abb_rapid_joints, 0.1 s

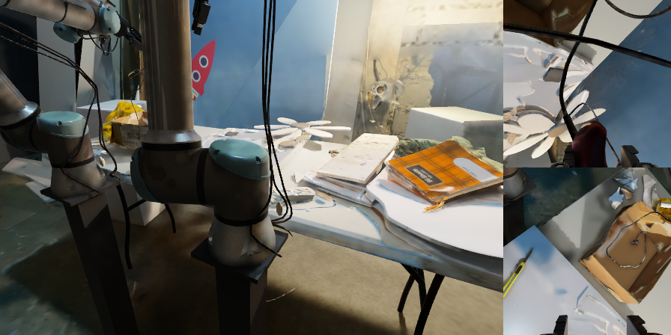R joints 113 -81 62 -79 -69 64, 436 133 518, -3 37 -93, 64 72 27, 52. L joints 99 -114 123 -150 -114 49, 457 400 459, 77 -28 -57, 57 70 43, 41. Camera -420 -549 437, 81 43 -39, 47 -88 0
T_ROB_R: MoveAbsJ [113.0,-80.7,62.3,-78.9,-69.2,64.2], vmax, fine, tool0;
T_ROB_R: g_MoveTo 51.5;
T_ROB_L: MoveAbsJ [99.3,-114.1,123.1,-150.3,-113.7,49.1], vmax, fine, tool0;
T_ROB_L: g_MoveTo 40.8;

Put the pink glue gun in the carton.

T_ROB_R: g_MoveTo 51.7;
T_ROB_L: MoveAbsJ [101.9,-100.9,115.0,-129.7,-119.6,68.2], vmax, fine, tool0;
T_ROB_L: g_MoveTo 1.3;
